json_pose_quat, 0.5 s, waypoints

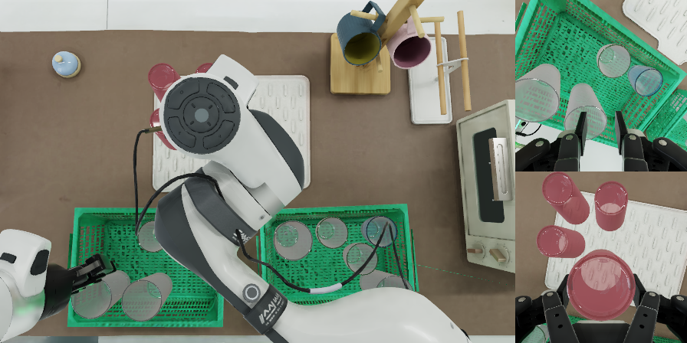R 614 66 254, 24 10 -96, 20 -98 -5, 68. L 339 254 252, 1 -22 -98, 51 -84 19, 32. Camera 453 -16 879, 11 -2 -99, -1 -100 2
{"right": {"position": [0.614, 0.066, 0.254], "rotation": [0.040, -0.986, -0.098, -0.128], "gripper": 0.068}, "left": {"position": [0.339, 0.254, 0.252], "rotation": [0.106, 0.959, 0.263, -0.024], "gripper": 0.032}}

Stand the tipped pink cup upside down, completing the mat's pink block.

{"right": {"position": [0.633, 0.064, 0.192], "rotation": [0.011, -0.985, -0.085, -0.149], "gripper": 0.028}, "left": {"position": [0.303, 0.283, 0.196], "rotation": [-0.005, 0.957, 0.290, -0.007], "gripper": 0.031}}
